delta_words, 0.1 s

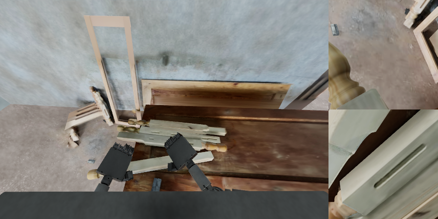R 91 712 281, 38 91 19, -15 26 -95, 96, tips -104 -26 157, -161 -128 149, -139 -150 151, -52 -80 42, -35 -101 42. L -257 713 226, -41 91 10, -37 -26 89, 97, tips -107 34 154, -154 138 146, -131 159 147, -47 84 40, -29 103 41. Base. Camera 927, 0 72 69, 100 0 0

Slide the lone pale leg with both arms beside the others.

R down 14 tipaway 0 close 1t500500500i501501500r500500499l500500500 L down 14 tipaway 0 close 2t500500500r500500500l500500500 B500500500
